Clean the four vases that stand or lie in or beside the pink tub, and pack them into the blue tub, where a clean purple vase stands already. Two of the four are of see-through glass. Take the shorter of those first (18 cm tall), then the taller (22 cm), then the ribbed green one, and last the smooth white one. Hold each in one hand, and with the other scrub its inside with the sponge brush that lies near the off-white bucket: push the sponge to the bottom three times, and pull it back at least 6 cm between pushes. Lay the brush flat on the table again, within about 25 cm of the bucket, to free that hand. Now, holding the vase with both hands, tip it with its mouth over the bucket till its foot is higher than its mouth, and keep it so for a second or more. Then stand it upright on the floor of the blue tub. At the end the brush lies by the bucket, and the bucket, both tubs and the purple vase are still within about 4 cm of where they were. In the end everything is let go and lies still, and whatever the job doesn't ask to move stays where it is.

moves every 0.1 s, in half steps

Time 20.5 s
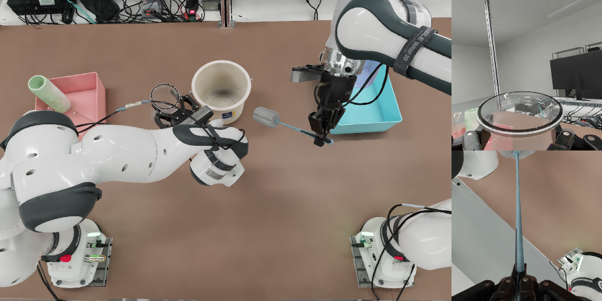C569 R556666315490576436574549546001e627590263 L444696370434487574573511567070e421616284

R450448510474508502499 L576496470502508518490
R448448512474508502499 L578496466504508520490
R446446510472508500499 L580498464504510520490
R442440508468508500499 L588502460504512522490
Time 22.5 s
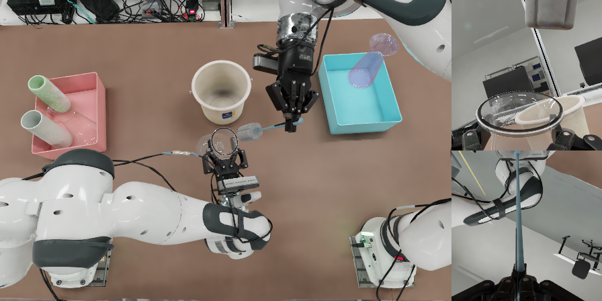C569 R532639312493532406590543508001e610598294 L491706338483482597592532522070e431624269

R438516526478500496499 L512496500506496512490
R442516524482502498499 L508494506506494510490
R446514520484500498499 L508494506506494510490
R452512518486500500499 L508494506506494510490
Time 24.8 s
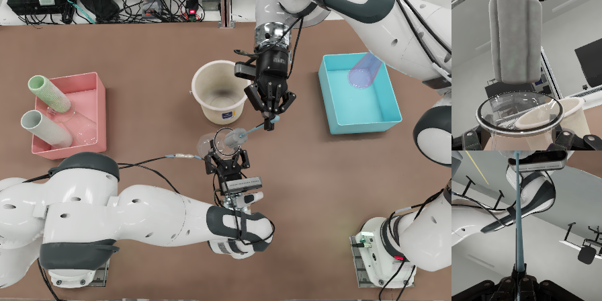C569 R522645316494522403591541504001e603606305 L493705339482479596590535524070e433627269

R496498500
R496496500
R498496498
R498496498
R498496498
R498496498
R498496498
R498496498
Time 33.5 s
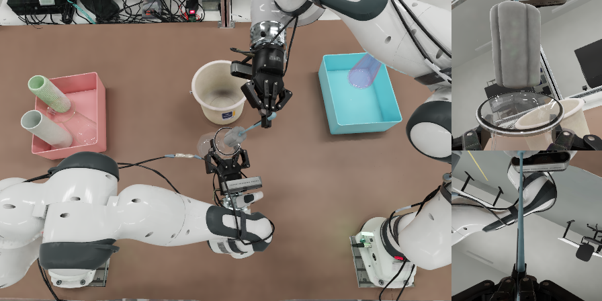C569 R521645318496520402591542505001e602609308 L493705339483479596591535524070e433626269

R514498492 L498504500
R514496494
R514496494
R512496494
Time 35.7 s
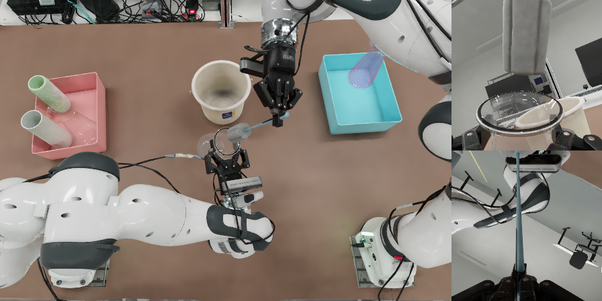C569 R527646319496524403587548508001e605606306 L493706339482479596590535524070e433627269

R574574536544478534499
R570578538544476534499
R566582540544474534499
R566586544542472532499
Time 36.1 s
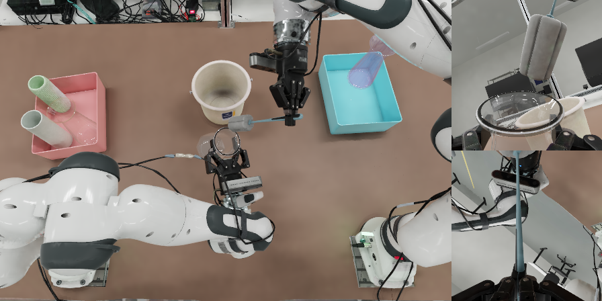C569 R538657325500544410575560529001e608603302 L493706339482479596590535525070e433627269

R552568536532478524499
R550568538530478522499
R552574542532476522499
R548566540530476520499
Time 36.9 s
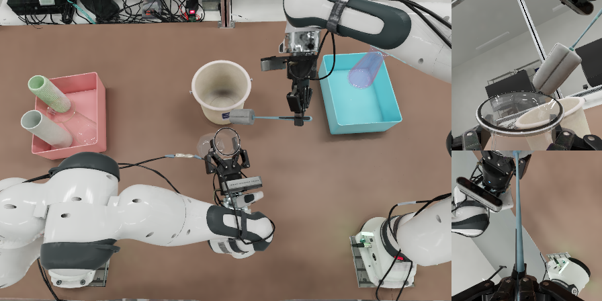C569 R548676334503564424553564556001e611599297 L493705339482479596590535524070e433627269

R546576552530470520499
R544568548528470518499
R542572550530468518499
R542574554530466518499
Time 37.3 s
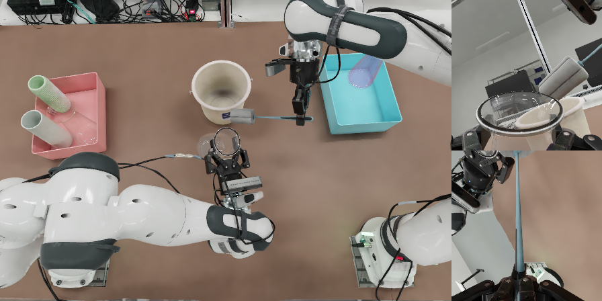C569 R551686339504572431542562567001e612599296 L493705339482479596590535524070e433627269

R538566552528468516499
R536570552528466516499
R534574556528464516499
R530566552526466514499
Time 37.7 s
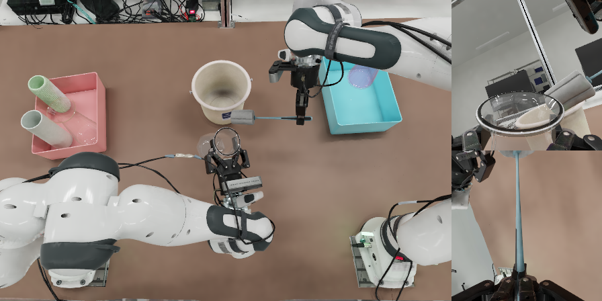C569 R554697345505580440528556578001e613598295 L493705339482479596590535524070e433627269

R528568554528464514499
R526572558528462514499
R522564554526464512499
R520566554526462512499
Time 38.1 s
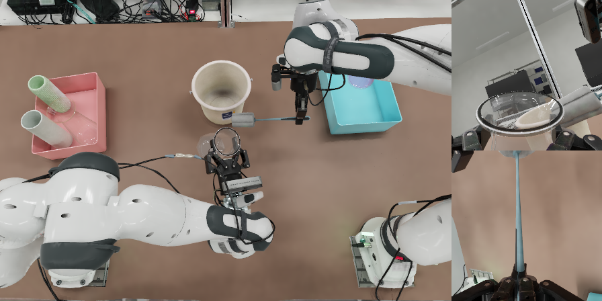C569 R556709352505587451511548587001e613598295 L493705339482479596590535524070e433627269

R514572558528458512499
R512562554524462510499
R506568556524458510499
R500574560526456510499
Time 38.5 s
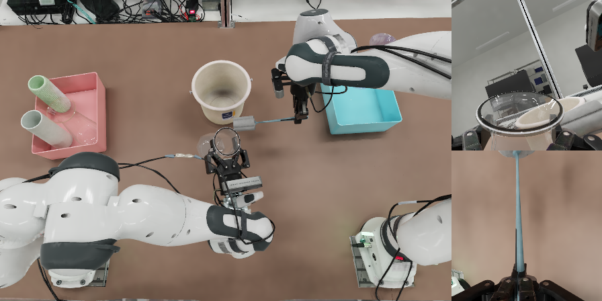C569 R557719357505593462496538593001e613598295 L493705339482479596590535524070e433627269

R496566554524460508499
R492574554524458508499
R488580558526454508499
R488564552522460506499
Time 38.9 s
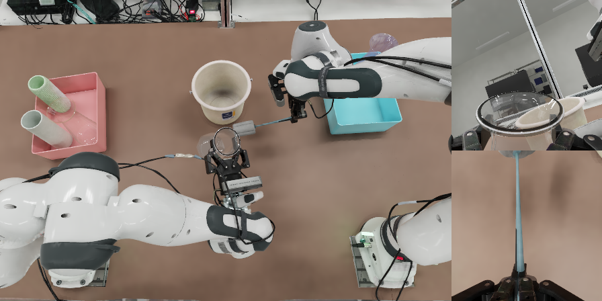C569 R556729363504597474480526594001e612599297 L493705339482479596590535525070e433627269

R484570550522456506499
R480574554526452506499
R482558546520458504499
R476566544522458504499
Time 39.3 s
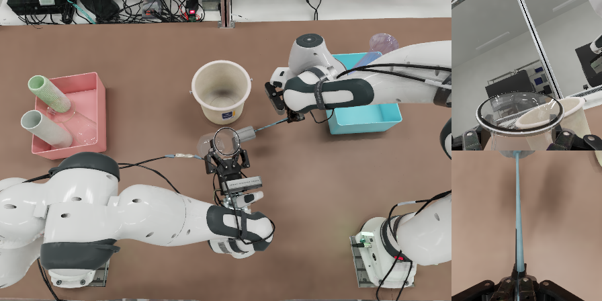C569 R555738368503599485465515592001e610601300 L493705339482479596590535525070e433627269

R472572548522454504499
R472564546522458502499
R472568538518462502499
R474564536514468500499
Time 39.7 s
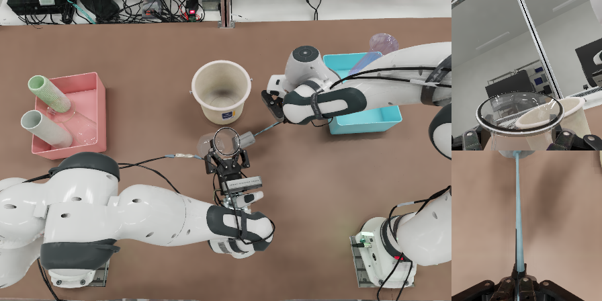C569 R552747372502600494453506588001e608604305 L493705339482479596590535525070e433627269

R476560534514470500499
R480554534512472498499
R482548532512474498499
R486536530510478496499
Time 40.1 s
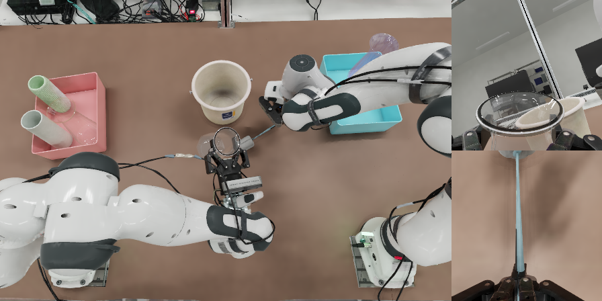C569 R550753374501600498447502585001e607607308 L493705339482479596590535525070e433627269

R488530528508482496499
R490528526506484496499
R490528526506484496499
R490530526506484496499
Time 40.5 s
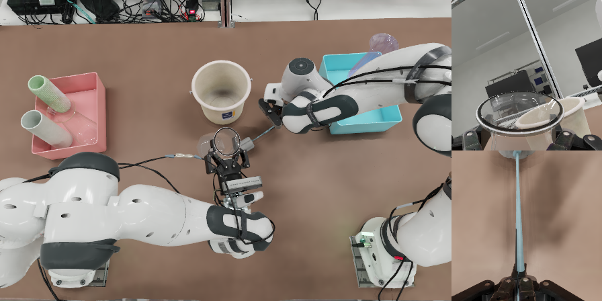C569 R550756374500600499446501584001e606609310 L493705339482479596590535525070e433627269

R488532526506484496499
R488532524506486496499
R488526524506486496499
R488520526506486496499
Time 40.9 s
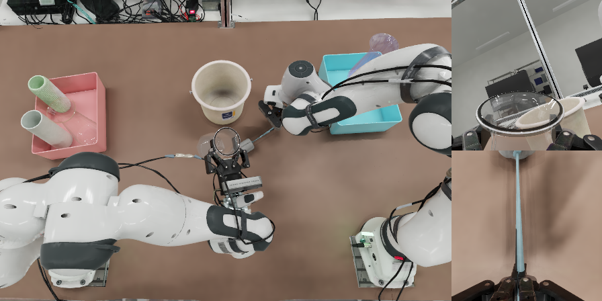C569 R550758374500600499445501584001e605610311 L493705339482479596590535525070e433627269

R488514526506486496499
R490512526506486496499
R490512526504486494499
R490512526504486494499
R490512526504486494499
R490514524504486494499
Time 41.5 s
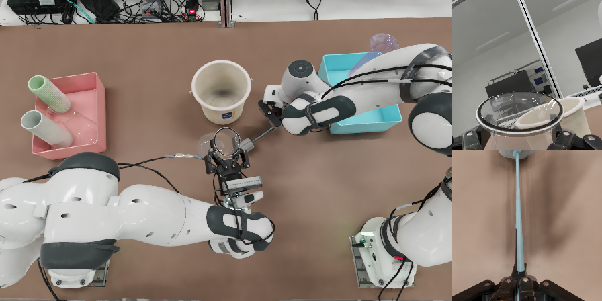C569 R550758374500600499445500584001e605610311 L493705339482479596590535525070e433627269

R492514522504486494499
R492514518504488496499
R494512516502490496499
R496510516502490496499
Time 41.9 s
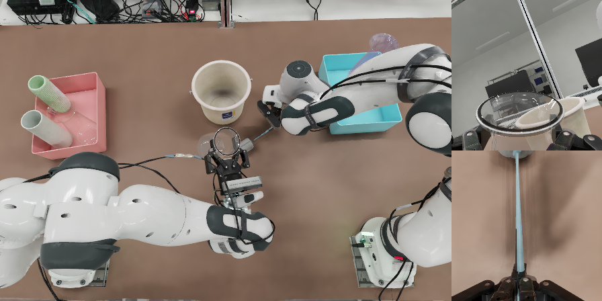C569 R549759375500600500444500583001e604611312 L493705339482479596590535525070e433627269

R496510516502490496499
R496510514502490496499
R496508514502492496499
R496508514502492496499
R496508514502492496499
R496508514502492496499
R496508514502492496499
R498508512502492496499
R498508508502494498499
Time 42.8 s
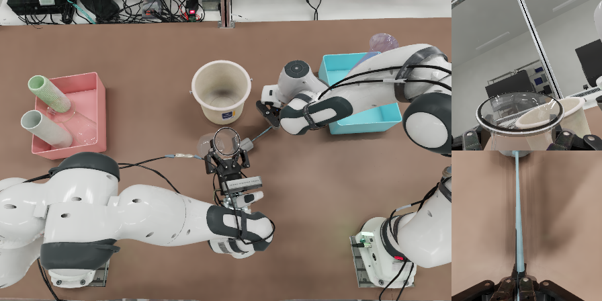C569 R549760377501600501442500581001e603611312 L493705339482479596590535525070e433627269

R500506504
R502504502
hold
hold
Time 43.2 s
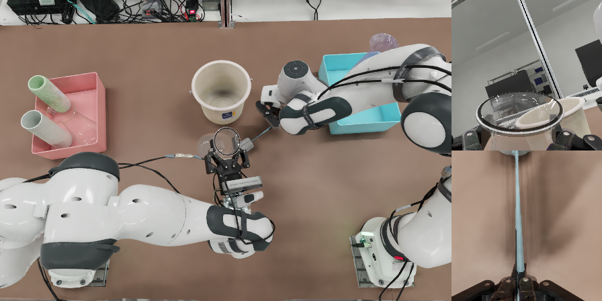C569 R549760377502600501441500581001e603612313 L493705339482479596590535525070e433627269

hold
hold
hold
hold
hold
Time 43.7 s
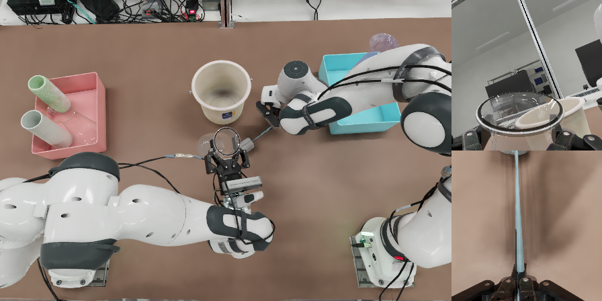C569 R549760377502600501441500580001e603612313 L493705339482479596590535525070e433627269

R498498500500500500540
R498498500500500500540
R498484500500500500540 L500500502498498502490
R498470500500500500540 L500500504498498504490
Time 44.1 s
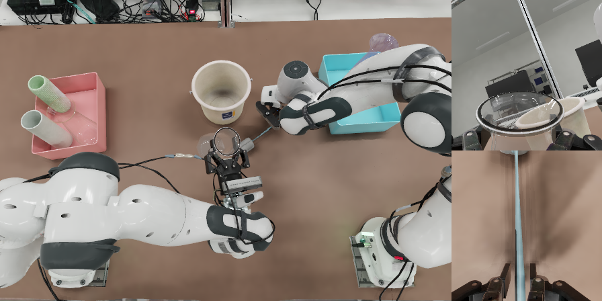C569 R549760377502600502440500580031e603612312 L493705339482479596590535525070e433627269

R498440500498500500527 L498498508494498508490
R496412496498500502514 L498498514492498512490
R498410490 L498498514492498512490
R492398482490504508500 L498498520488498512490
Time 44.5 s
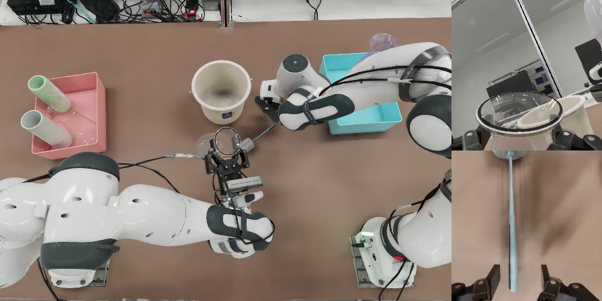C569 R548754380502600503439499579052e604610311 L493705339482479596589538525070e433627269

R486392476484504512500 L498498524486498514490
R484388474482504516500 L498496528484498514490
R476386478480504518500 L498494532482498516490
R472386476478504520500 L498494532480498518490
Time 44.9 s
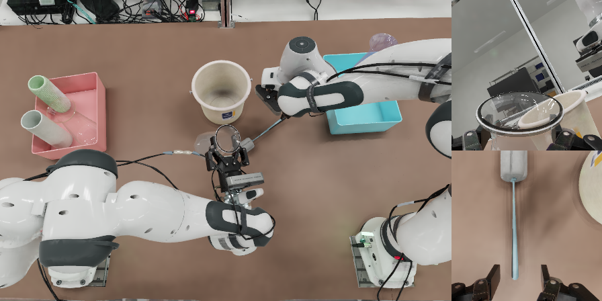C569 R545739379496600496440501580052e608604305 L493706341481482597585546525070e432626270

R466388474476504522500 L496494532480498518490
R460390474476504524500 L494494532480498520490
R456392474478504524500 L494494530480500520490
R454392474478504522500 L494494530480500520490
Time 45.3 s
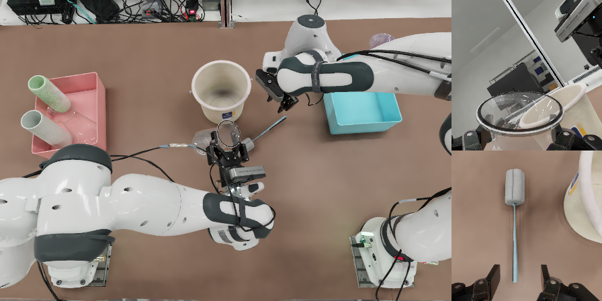C569 R539725378487598487441502581052e611602302 L493705345480487597580554524070e431624272

R466418474482502518500 L494494522482500514490
R462418474482502518500 L494494522484500514490
R456414472482502520500 L494494522482500516490
R448404472480504522500 L494496522482500518490
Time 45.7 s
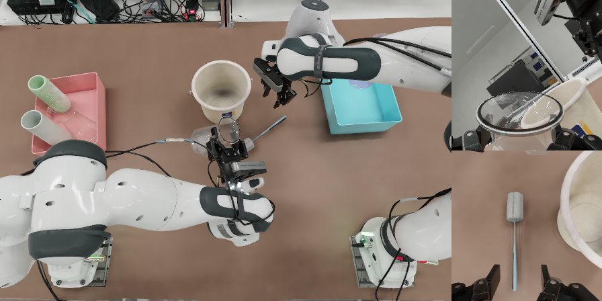C569 R534716377480596481441504581052e612601301 L493704348480490597576561522070e429622273

R460418474484502518500 L494498518484500514490
R456416474482502518500 L494496518484500512490
R452414470480502520500 L494498516484500510490
R442404470478502524500 L494498516484500512490
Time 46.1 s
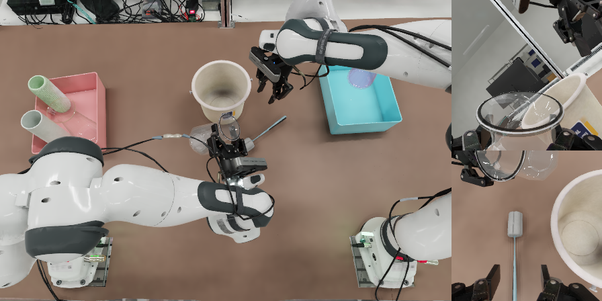C569 R528706375474593475442506581052e612601301 L493704350480493598573566520070e428621274

R454422474482502520500 L492498514486500510490
R448422474480502522500 L492498512486500508490
R440422472478502524500 L492498510488502506490
R430414470474502528500 L492498510488502506490
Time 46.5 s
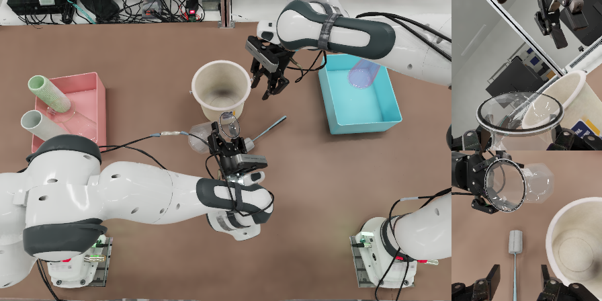C569 R521697373467589469442507581052e612601301 L492704351479495598570568519070e427620275

R418416468472502530500 L494498508488502506490
R410422468470502534500 L494498506490502506490
R412434468470502532500 L494498506490500504490
R414470462474500526500 L494498504490500502490
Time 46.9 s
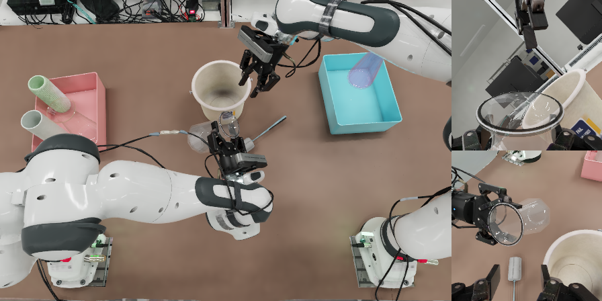C569 R511688369456581460442508581052e611602303 L492704351479495598570570518070e427620275

R418500456478500522500 L496498504490502502490
R420518450482500518500 L496498504490502502490
R426528452486502516500 L496498504490502502490
R436530456492502512500 L494498504492500502490
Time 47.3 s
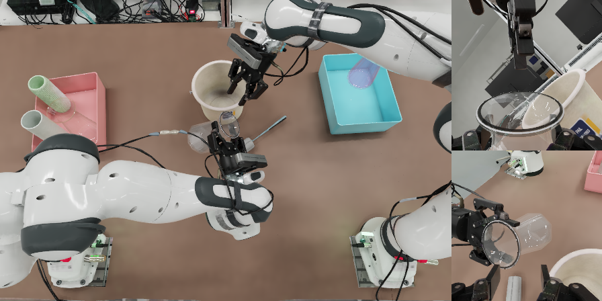C569 R503692364453576455441511580052e610605307 L492704351479496598570570518070e427619275

R448526460494502510500 L494498504492500502490
R456518464494502510500 L494496504492500502490
R464510468494502510500 L496498502492500502490
R470502474496504510500 L496500502494502502490
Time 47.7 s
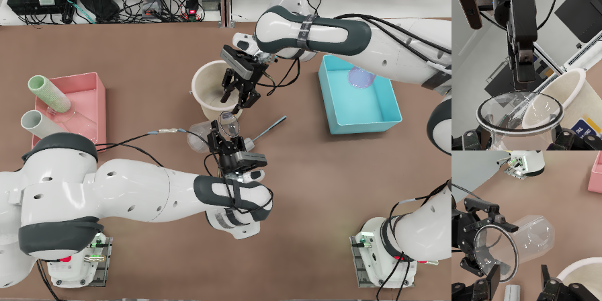C569 R497699360453575454440511579052e607607308 L492704352479497598569570517070e426619275

R474498478496504508500 L496500500494502502490
R474496478496504508500 L496500500
R474496478494504508500
R474498476494504508500
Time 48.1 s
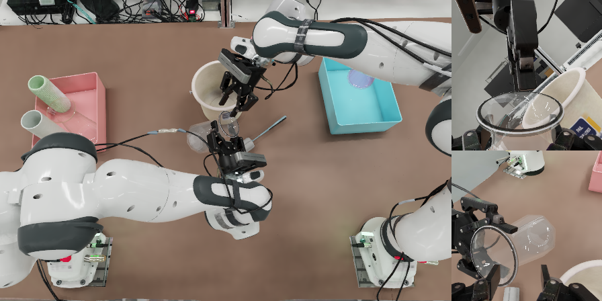C569 R496700358453576454440511580052e607607308 L492704352480497598569570516070e426618275

R474500476494504508500
R474498478494504508500 L498498502
R476492480494504508500 L498498502
R478488484494504508500
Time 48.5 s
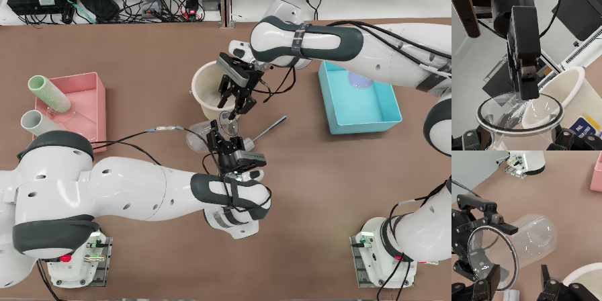C569 R495702357453575454440511580052e606607308 L492704352480499598569571515070e425617276

R480484486496504508500
R482484486496504508500
R482484486496504508500
R484484486494504508500
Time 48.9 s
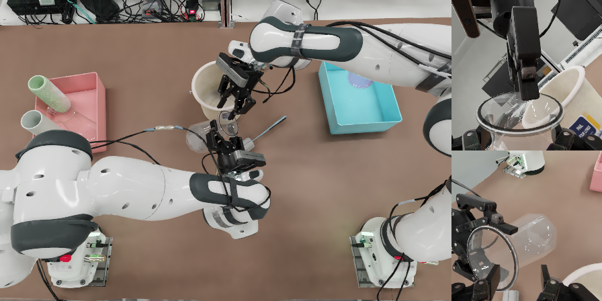C569 R495703357453576455440511580052e606607309 L491704352480499598569571514070e424617276

R484484486494504508500
R484484486494504508500
R484484486494504508500
R484484486494504508500
R488486488496502506500
R496490492
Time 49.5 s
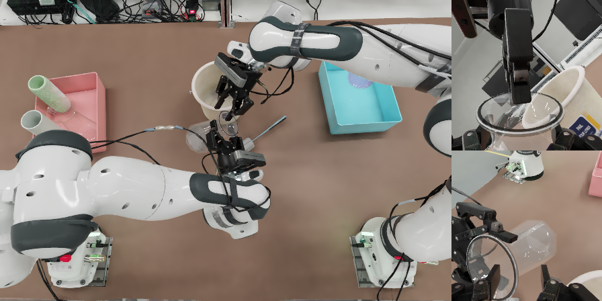C569 R492701356450573453441511580052e606607308 L491704352480499598569571514070e424617276

R500494496
R504494500
R504494500
R504494500
R504494500
R504494500
R504496500
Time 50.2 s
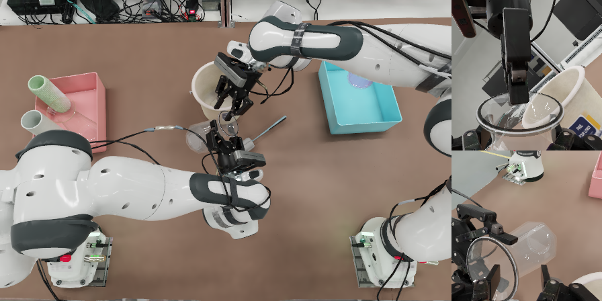C569 R492701356450573453441511580052e606607308 L491704352480499598569571514070e424617276

R504496500
R504498498
hold
hold
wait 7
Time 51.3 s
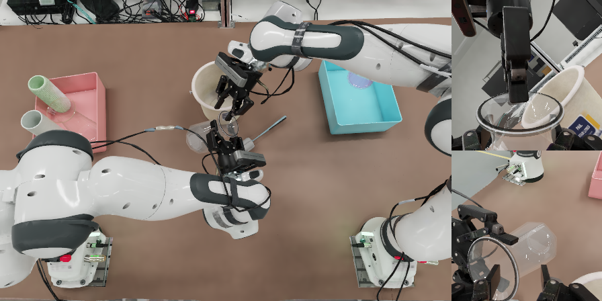C569 R492701355450573453441511580052e606607308 L492704352480500598569571514070e425617276

hold
hold
hold
hold
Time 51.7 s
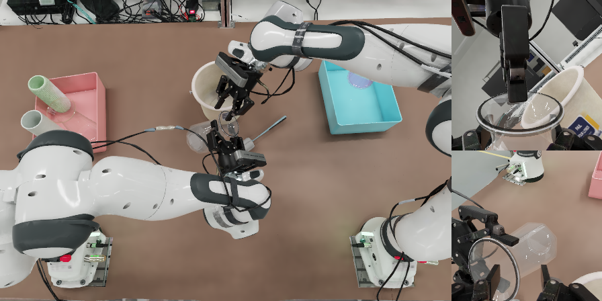C569 R493700355450573453441511580052e607607308 L492704352480500598569571514070e425617276

hold
hold
hold
R498506496500500500476
R498510490500500500476
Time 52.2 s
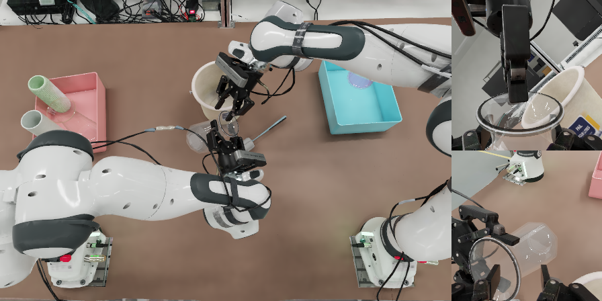C569 R493701355450573453441511580045e607607308 L492704352480499598569571514070e425617276

R498510490500500500460
R498506492500500500463
R498502496500500500472
R498500498502500500484
